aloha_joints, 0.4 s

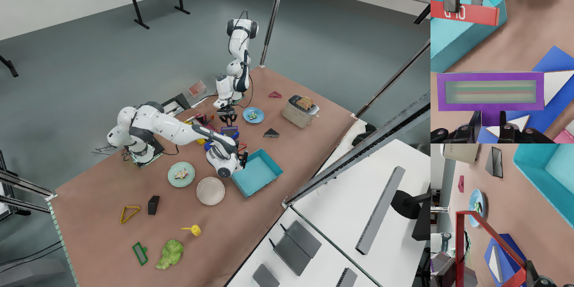R joints 15 35 15 -93 55 116 -34, 516 -31 201, -37 75 -55, 32 -45 -83, 76. L joints 4 0 -60 -132 26 145 -28, 353 61 230, 38 -9 -92, -70 -68 -22, 22. Camera 871 -572 1204, -40 38 -83, 68 73 0
[0.062, -0.002, -1.042, -2.302, 0.460, 2.537, -0.495, 0.26, 0.268, 0.616, 0.263, -1.625, 0.967, 2.019, -0.599, 0.90]

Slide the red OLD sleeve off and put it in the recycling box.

[0.062, -0.002, -1.042, -2.302, 0.460, 2.537, -0.495, 0.00, 0.605, 0.667, -0.011, -1.449, 0.539, 2.344, 0.183, 0.43]
